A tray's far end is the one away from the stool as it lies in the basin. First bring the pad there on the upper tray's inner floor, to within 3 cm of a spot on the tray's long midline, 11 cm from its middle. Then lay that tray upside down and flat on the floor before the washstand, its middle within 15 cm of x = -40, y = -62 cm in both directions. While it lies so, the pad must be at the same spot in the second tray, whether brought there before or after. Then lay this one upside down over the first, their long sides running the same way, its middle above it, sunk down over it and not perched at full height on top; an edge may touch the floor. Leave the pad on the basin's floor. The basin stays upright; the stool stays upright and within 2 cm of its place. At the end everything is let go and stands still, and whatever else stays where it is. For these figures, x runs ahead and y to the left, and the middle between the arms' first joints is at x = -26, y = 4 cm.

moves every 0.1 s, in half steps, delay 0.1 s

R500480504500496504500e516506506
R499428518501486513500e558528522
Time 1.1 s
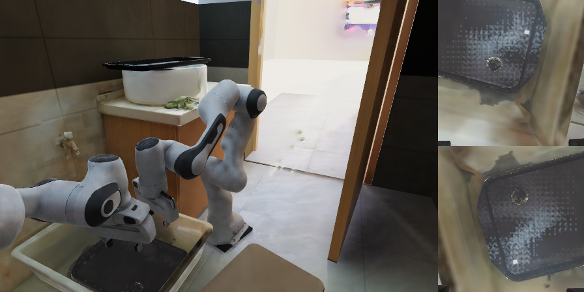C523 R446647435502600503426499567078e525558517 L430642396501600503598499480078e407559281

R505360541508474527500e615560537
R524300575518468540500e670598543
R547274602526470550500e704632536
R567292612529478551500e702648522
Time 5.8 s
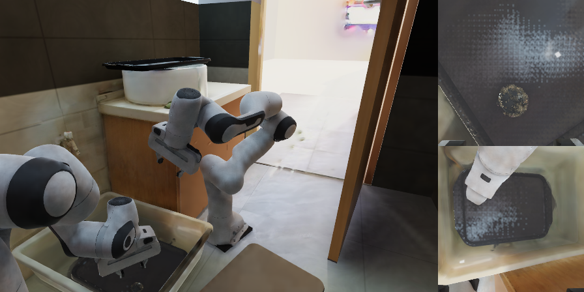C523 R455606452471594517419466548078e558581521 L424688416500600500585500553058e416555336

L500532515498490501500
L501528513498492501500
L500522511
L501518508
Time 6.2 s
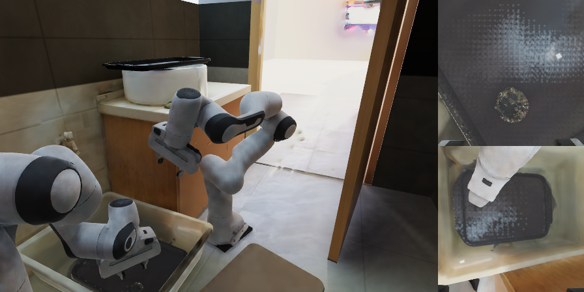C523 R455606452471594517419466548078e558581521 L424691417500600500583500555058e416556338

L501514506
L501514506
L501514506
L501514506
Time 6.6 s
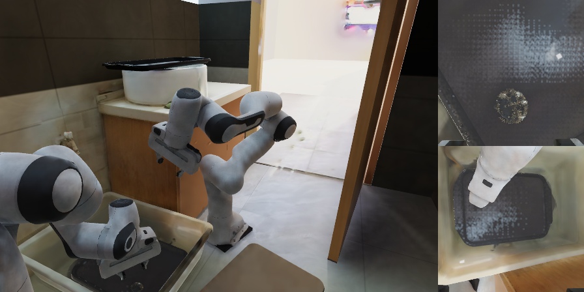C523 R455606452471594517419466548078e558581521 L424691418500600500583500556058e416556339

L502510504
L502506504
hold
hold
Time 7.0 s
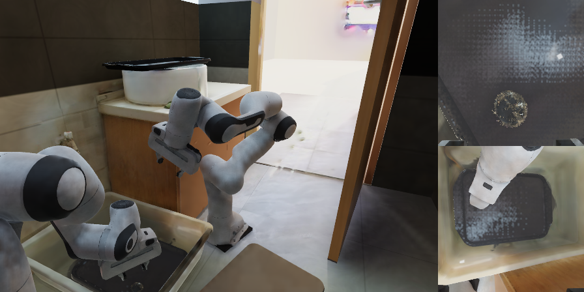C523 R455606452471594517419466548078e558581521 L425693419500600499582500557058e416557341

L499496498
L498496496
L498496496
L498496496
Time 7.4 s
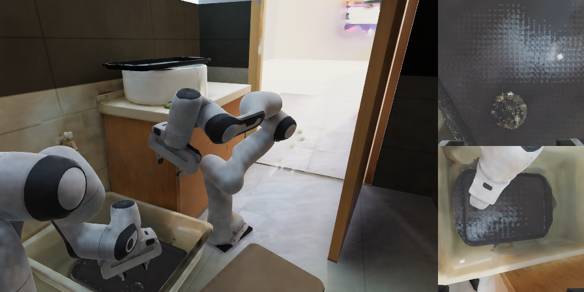C523 R455607452471594517419466548078e558581521 L424693419500600499582501557058e416557343

L498496496
L498496496
L498496496
L500496496
L497524499
L496550502
L495576502500500500505
L495592502500500500505
L495594502
L493574503
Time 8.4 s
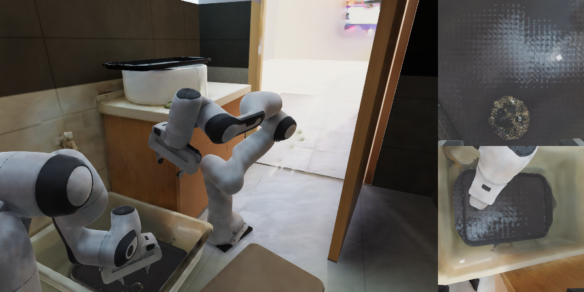C523 R455607452471594517419466548078e558582521 L424701418500600501583500556061e416560349

L492560508
L492548512
L493542514
L493538514
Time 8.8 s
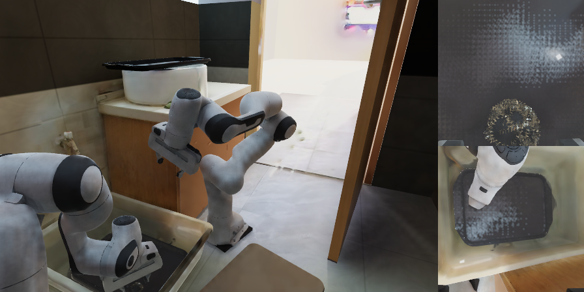C523 R455607452471594517419466548078e558582521 L424708418500600500583500556061e416563355

L492538512
L492532512
L494530511
L494530511
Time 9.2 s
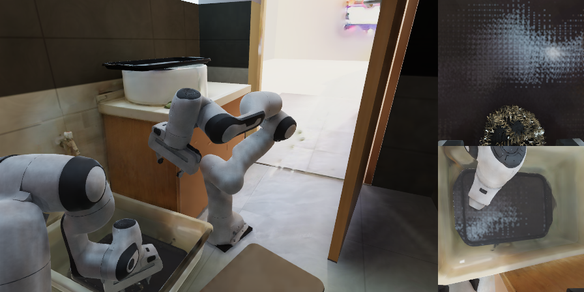C523 R455607452471594517419466548078e558582521 L424711418501600500583500556061e416565358

L493532510
L493530510
L493526510
L494520511
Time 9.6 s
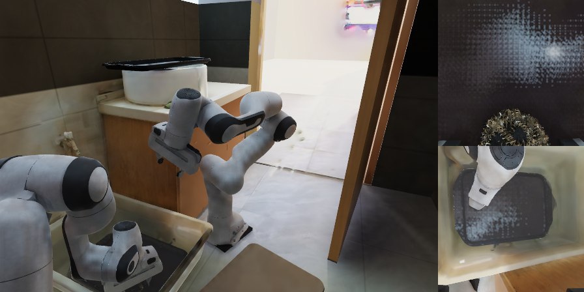C523 R455607452471594517419466548078e558582521 L424713418501600500583500556061e417567360

L494516511
L494514511
L495514509
L500512504
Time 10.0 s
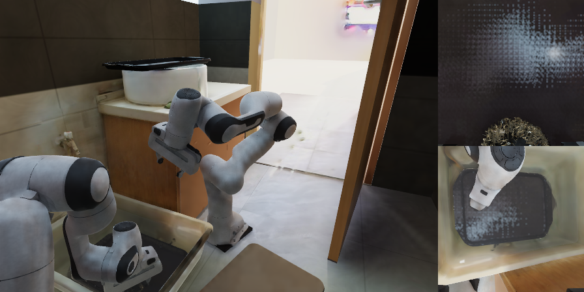C523 R455607452471594517419466548078e558582521 L423714419500600500583500556061e417567361

L503508501
L500500500
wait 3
L502494499500500500495
L503486501500500500495
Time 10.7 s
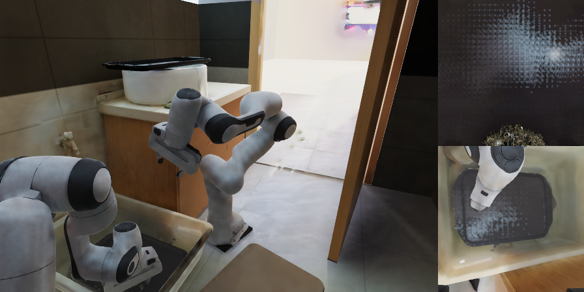C523 R455607452471594517419466548078e558582521 L423715419500600500583500556060e417568362

L502486499500500500491
L502486499500500500491
L502488495500500500491
L502488495500500500491
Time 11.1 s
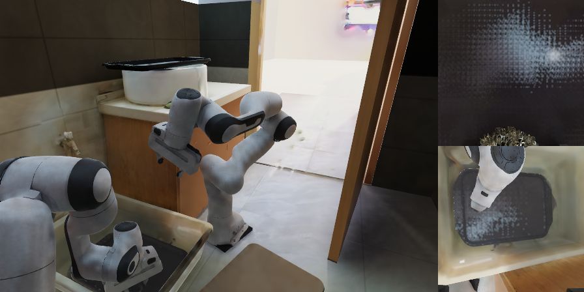C523 R455607452471594517419466548078e558582521 L423714420500600501583500556041e417568362

L501488493498500501491
L499488494498500501491
L499488494498500501491
L499488494498500501495
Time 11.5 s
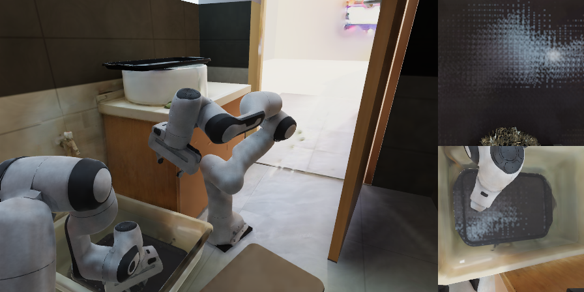C523 R455607452471594517419466548078e558582521 L424714420500600501583500556031e417568362

L499488494498500501495
L499488494500500500495
L498488496500500500506
L498492496
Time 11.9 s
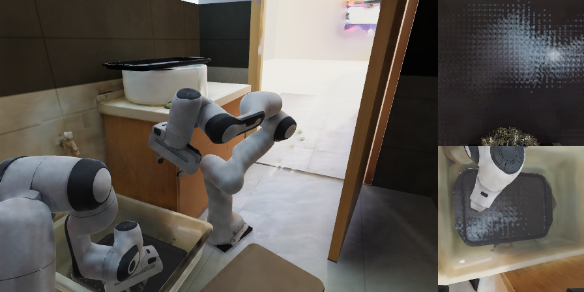C523 R455607452471594517419466548078e558582521 L424713420499600500583500556031e417567361

L499496494
L499500492
L499502494
L500502496
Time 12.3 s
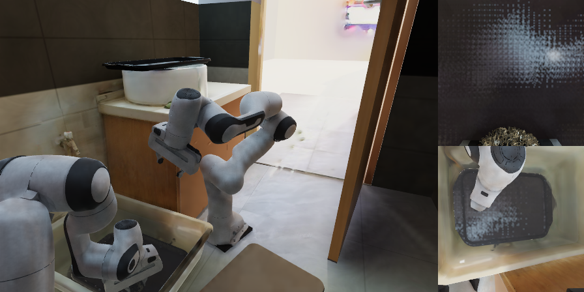C523 R455607452471594517419466548078e558582521 L423713419499600500583501556031e417567361

hold
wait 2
L486482517502494499500
L474464531502490499500
L454466553502482499500
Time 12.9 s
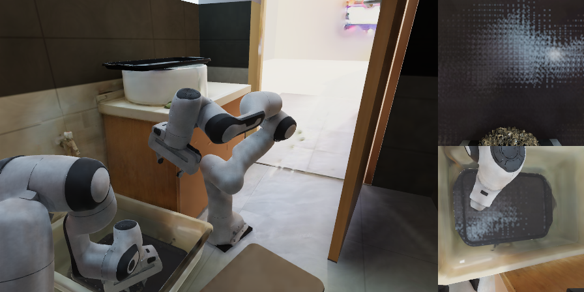C523 R455607452471594517419466548078e558582521 L423712420499600501582500557031e417566360

L439474569499476498500
L436488577497472497500
L436500583497470497500
L438510587496470495500
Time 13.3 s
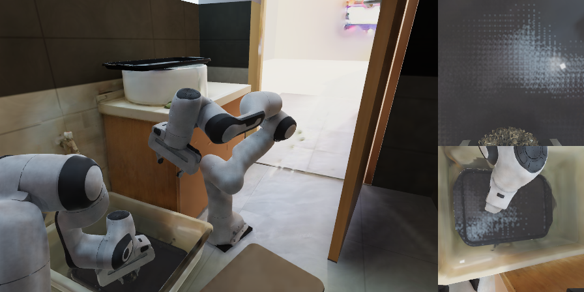C523 R455607452471594517419466548078e558582521 L413706428498600502575500566031e414565358

L442520587496470495500
L443530589496470495500
L442536591496470495500
L444538591496470495500
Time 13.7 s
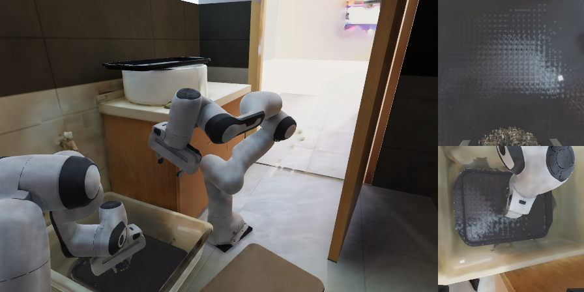C523 R455607452471594517419466548078e558582521 L404704438498600502565500576031e411567361

L441538594496470495500
L441536594497470493500
L443536589497472493500
L459536571497480493500
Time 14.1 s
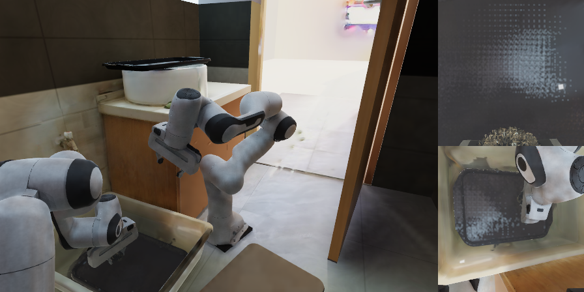C523 R455607452471594517419466548078e558582521 L394704449498600502555500584031e409571366

L467538563498482495500
L474540555497482493500
L479540551497484493500
L480540548497486493500
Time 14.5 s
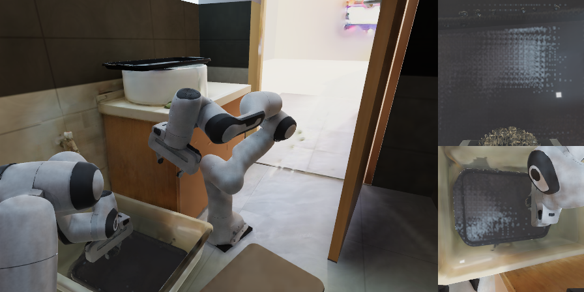C523 R455607452471594517419466548078e558582521 L389705455498600501549500587031e408575370

L482540543498488495500
L488538536498490495500
L493542529497492493500
L500546524497494493500
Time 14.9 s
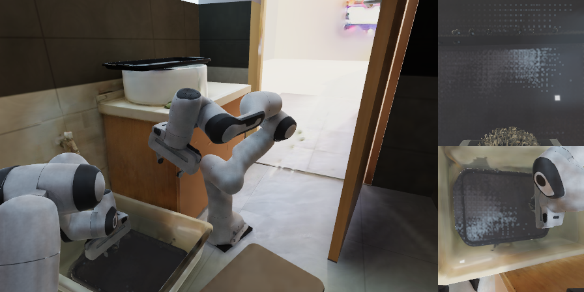C523 R455607452471594517419466548078e558582521 L387706458497600501545500589031e407577373

L501548522497494493500
L500550520497494493500
L502548519498496495500
L502542519499496494523
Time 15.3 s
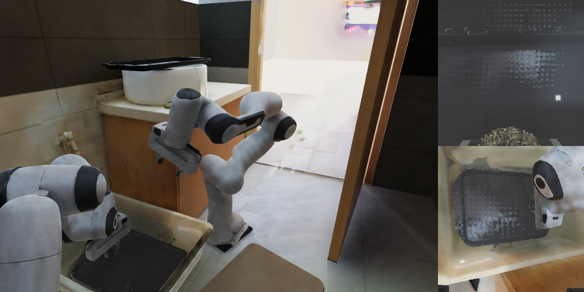C523 R455607452471594517419466548078e558582521 L386708458498600500545501589031e407579374

L502538519499496494523
L502534519499496494515
L502532519499496494500
L502532519499496494500
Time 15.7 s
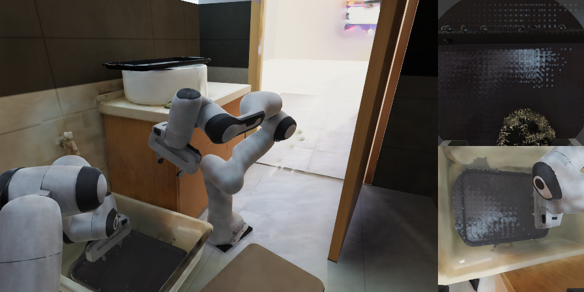C523 R455607452471594517419466548078e558582521 L386709458498600500545501589050e407580375

L502532519499496494500
L501530517499498494500
L500526511
L502516505
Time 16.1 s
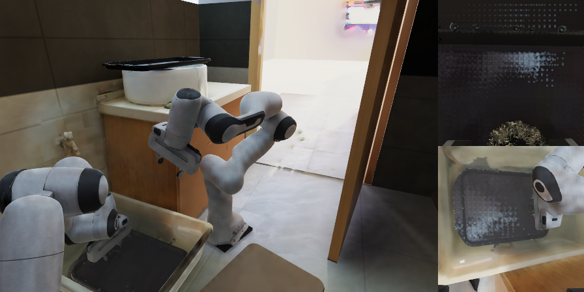C523 R455607452471594517419466548078e558582521 L386712460499600500542500591051e406582377

L503506501
L502496499
L501490497
L502490495
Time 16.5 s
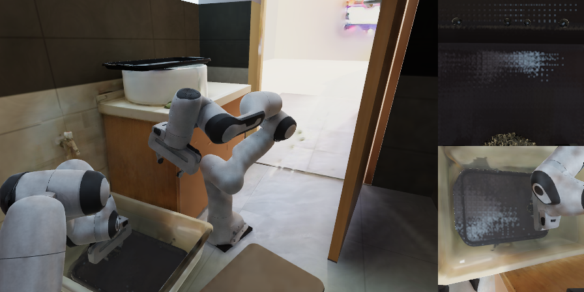C523 R455607452471594517419466548078e558582521 L386714461500600500543500590051e406584378

L502492495
L504492494
L502492495
L502492495
L501492493
L501492493
L501494493
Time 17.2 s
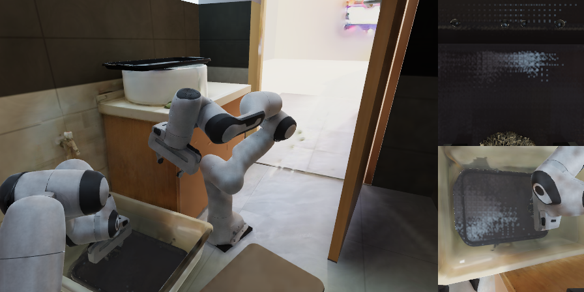C523 R455607452471594517419466548078e558582521 L387713461501600500543500590051e406584378

L501496493
L501500493
L499500494
L500502496
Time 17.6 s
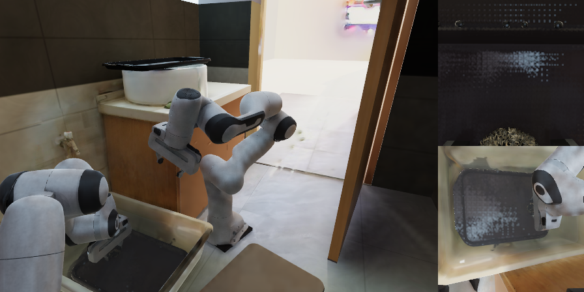C523 R455607452471594517419466548078e558582521 L387713461501600500543500590051e406583377

hold
hold
hold
hold
L483500510501500502522
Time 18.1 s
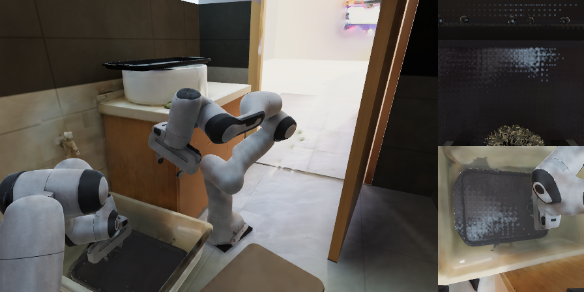C523 R455607452471594517419466548078e558582521 L387713460501600500543500590051e406583377

L465502520501500502522
L449504527501500502514
L437506537
L433510541
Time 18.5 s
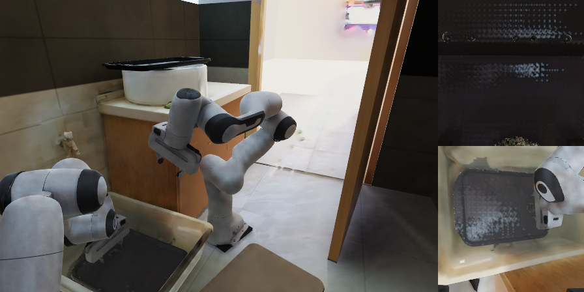C523 R455607452471594517419466548078e558582521 L381711462501600501543499590075e404583377

L434516544
L443524543
L452528541
L460530538
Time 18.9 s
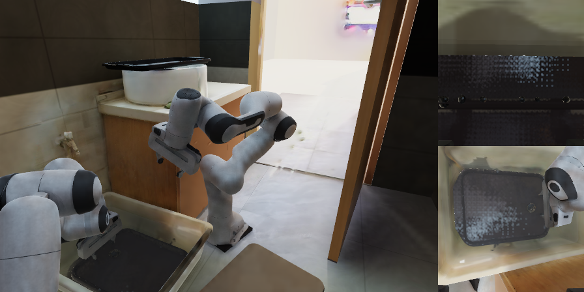C523 R455607452471594517419466548078e558582521 L374710464501600501543498590075e401584378

L463528536
L463526534
L461524535
L460524533
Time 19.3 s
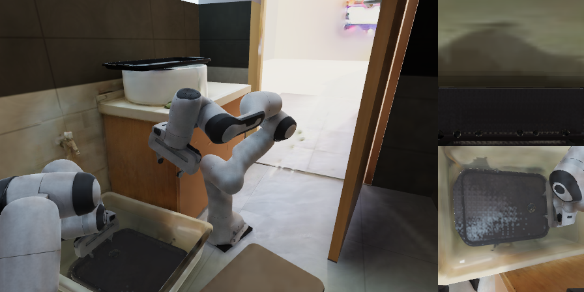C523 R455607452471594517419466548078e558582521 L371711467501600501543499590075e399586379

L458524534
L455526536
L450528535
L450530535
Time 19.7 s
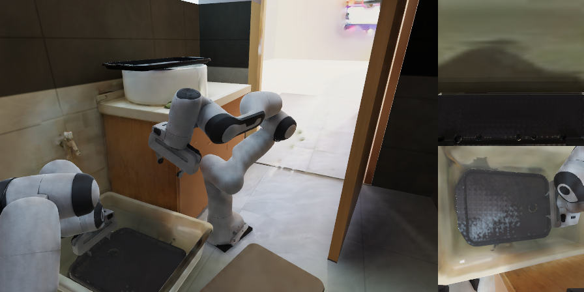C523 R455607452471594517419466548078e558582521 L368710468501600501543499590075e398588380

L453532532
L457532530
L460534529
L459534527
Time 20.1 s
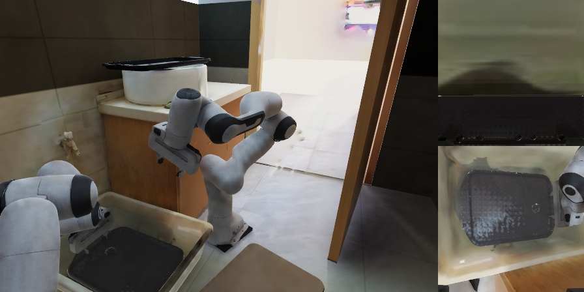C523 R455607452471594517419466548078e558582521 L364709470501600501543499590075e397589380

L459536527
L463536525
L468536521
L471538519
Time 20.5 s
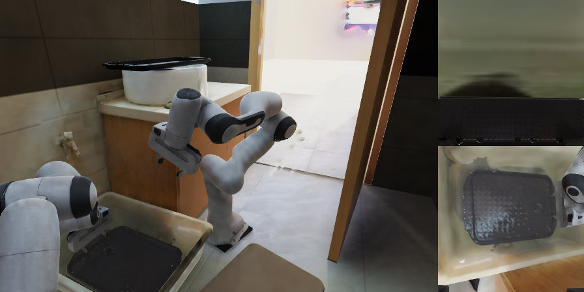C523 R455607452471594517419466548078e558582521 L362709472502600501543498590075e396590381

L475538518
L475538518
L475538518
L477536517
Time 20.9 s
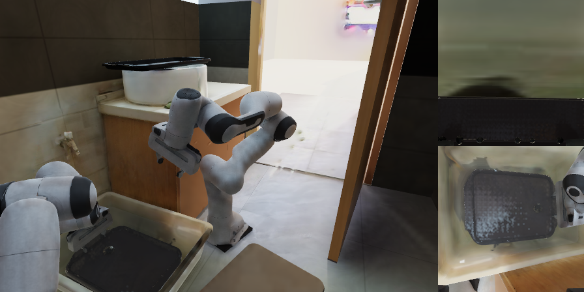C523 R455607452471594517419466548078e558582521 L362709472502600501543499590075e396591381

L480536513
L482536513
L483536512
L483536512
L483536512
L483536512
L483536512
L483536512
L483536512
L483536512
L483536512
L500500500500500500500
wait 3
L515496495e510492498
L543488488497504503500e525478491
L555484482497506503500e532470488
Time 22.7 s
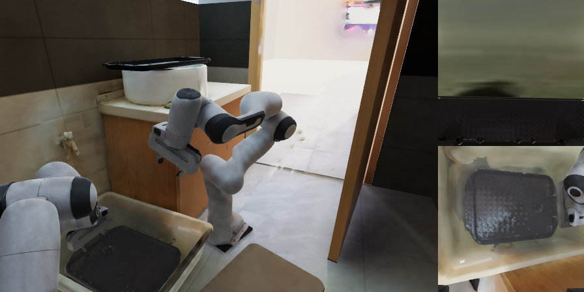C523 R455607452471594517419466548078e558582521 L362709472502600501543499590075e396591381

L554484483497506503500e530472489
L537484484
L516486486
L501490488
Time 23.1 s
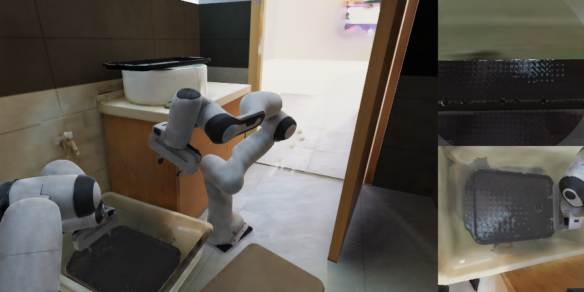C523 R455607452471594517419466548078e558582521 L369708471502600500546499589075e398589380

L498492490
L501494493
L505496496
L506498499
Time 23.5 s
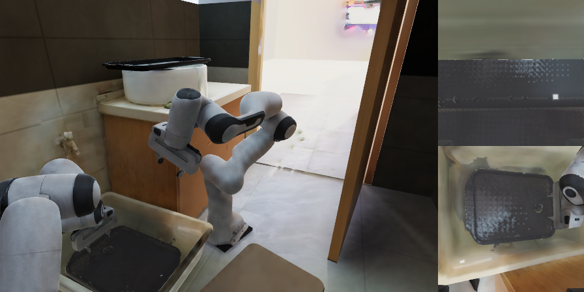C523 R455607452471594517419466548078e558582521 L368707470501600500546500589075e399588380

hold
hold
L496500502
L494500501
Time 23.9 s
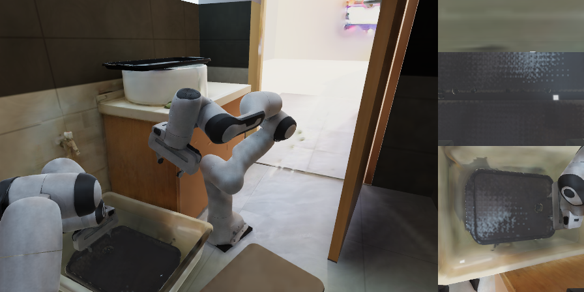C523 R455607452471594517419466548078e558582521 L369707470501600500545500589075e400587380

L494500501
L496500502
hold
hold
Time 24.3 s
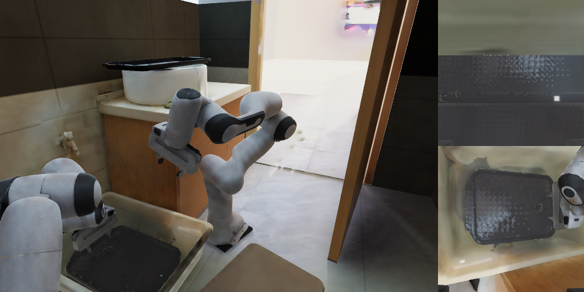C523 R455607452471594517419466548078e558582521 L368707470500600499546501589075e400587380

L497512503
L495524504
L494536505
L492548506
L483548512
L477544517
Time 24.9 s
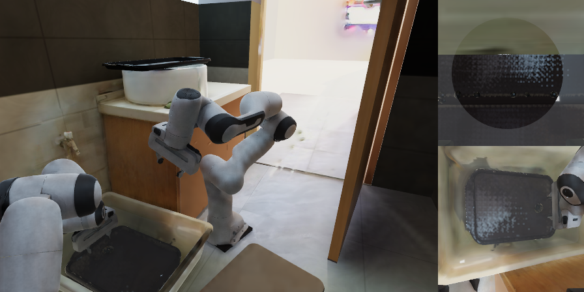C523 R455607452471594517419466548078e558582521 L368710469500600499545501589075e399588380

L470532522
L467524528
L468520532
L472518530
